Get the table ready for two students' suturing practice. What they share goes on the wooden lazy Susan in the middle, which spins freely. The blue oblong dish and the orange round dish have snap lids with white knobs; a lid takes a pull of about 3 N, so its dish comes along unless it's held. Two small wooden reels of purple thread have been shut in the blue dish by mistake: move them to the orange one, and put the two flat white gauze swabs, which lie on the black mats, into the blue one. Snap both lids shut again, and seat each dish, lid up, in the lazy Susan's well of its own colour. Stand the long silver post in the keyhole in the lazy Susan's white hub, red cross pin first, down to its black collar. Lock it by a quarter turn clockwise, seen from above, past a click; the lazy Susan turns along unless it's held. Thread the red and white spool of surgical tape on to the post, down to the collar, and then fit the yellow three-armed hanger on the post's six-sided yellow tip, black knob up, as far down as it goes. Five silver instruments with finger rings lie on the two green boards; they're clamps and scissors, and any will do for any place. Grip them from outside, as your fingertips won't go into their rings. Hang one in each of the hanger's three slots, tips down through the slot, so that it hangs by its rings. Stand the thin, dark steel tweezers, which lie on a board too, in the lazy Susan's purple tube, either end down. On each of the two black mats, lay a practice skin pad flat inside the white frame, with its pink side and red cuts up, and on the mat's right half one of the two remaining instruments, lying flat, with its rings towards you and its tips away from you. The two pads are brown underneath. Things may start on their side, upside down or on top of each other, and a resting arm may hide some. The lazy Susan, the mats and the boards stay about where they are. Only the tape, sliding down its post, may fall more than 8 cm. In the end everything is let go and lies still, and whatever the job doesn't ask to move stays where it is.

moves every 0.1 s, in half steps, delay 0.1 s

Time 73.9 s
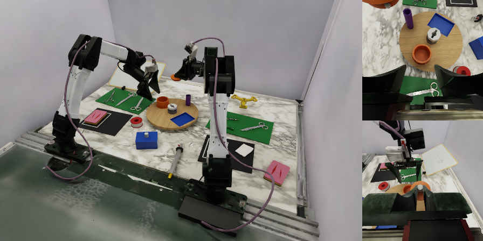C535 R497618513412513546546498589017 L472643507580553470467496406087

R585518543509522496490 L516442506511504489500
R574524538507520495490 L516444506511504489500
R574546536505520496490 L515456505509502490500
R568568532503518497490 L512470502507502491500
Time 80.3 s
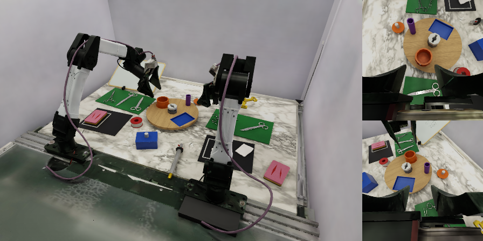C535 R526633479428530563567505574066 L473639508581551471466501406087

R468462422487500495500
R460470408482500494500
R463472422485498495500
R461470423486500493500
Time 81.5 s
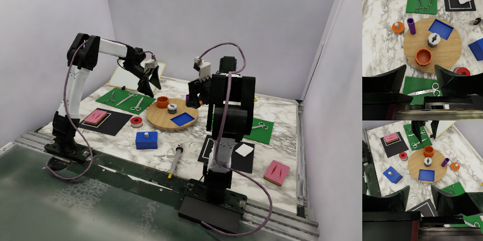C535 R513618449436546562570501571066 L473639508581551471466501406087

R445498425482514492500
R443510435484514492500
R440516445486516493500
R437518453488514492500
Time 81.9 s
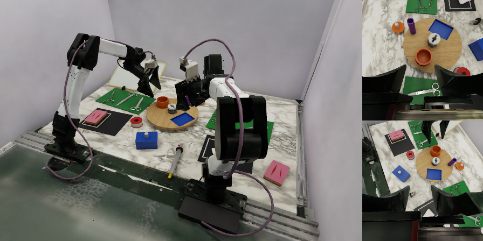C535 R502615439440550562571498571066 L473639508581551471466501406087

R433522465490510496500
R435524479493510499500
R430528488496506500500
R441520499499506503500
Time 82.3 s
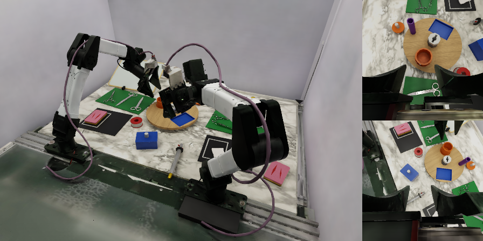C535 R490620432441556558569498572066 L473639508581551471466501406087

R442524507501504502500
R444532510501504502500
R432544509498500501500
R440536506
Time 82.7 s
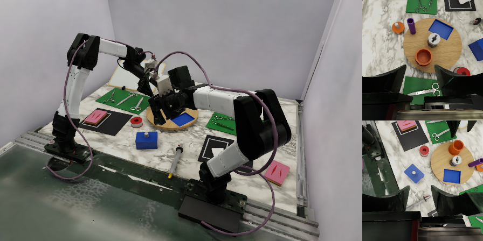C535 R481627430441559555567498574066 L473639508581551471466501406087

R451538512499502503500
R461534516499504503500
R463538515499502503500
R468532511497502503500
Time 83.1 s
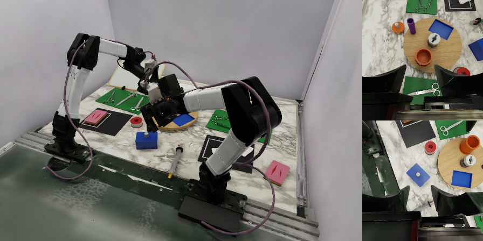C535 R475636430442563551565498576066 L473639508581551471466501406087

R475524508499502503500
R480516508500502504500
R482514508500502504500
R484516504
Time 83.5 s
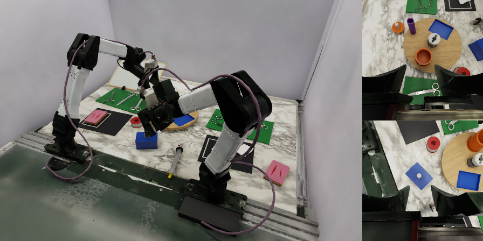C535 R472642431443566550565499576066 L473639508581551471466501406087

R486512504499502503500
R486508502
R487508501499502503500
R487500501
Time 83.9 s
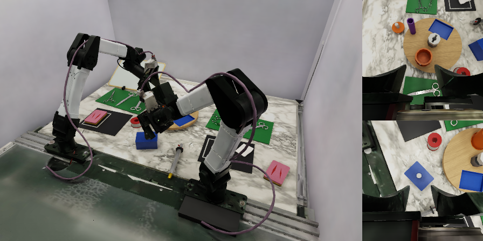C535 R472645431444567549565499576066 L473639508581551471466501406087

R488492503
R488488503
R488486503
R488486503
R488486503
R488486503
R488486503
